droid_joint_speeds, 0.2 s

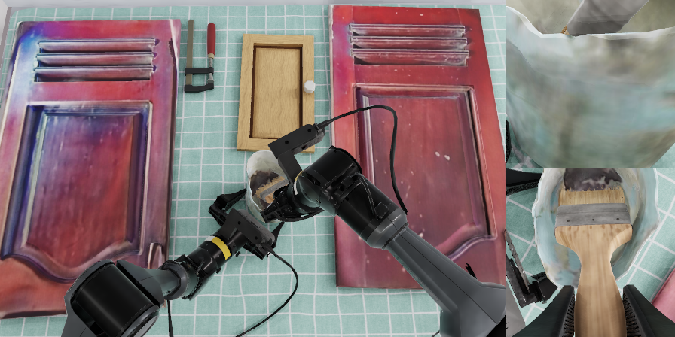R joints 40 102 -90 0 70 11, 300 -38 177, 20 11 -97, 49 -87 0, 27. L joints -44 115 -33 0 -51 0, 317 19 24, 66 -60 -45, -67 -74 -1, 97. Camera 87 34 933, 33 0 -94, 0 -100 0

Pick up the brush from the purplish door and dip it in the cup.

[-0.01, 0.28, -0.12, 0.03, 0.05, 0.09, 0.78, 0.00, 0.00, 0.00, 0.00, 0.00, 0.00, 0.06]
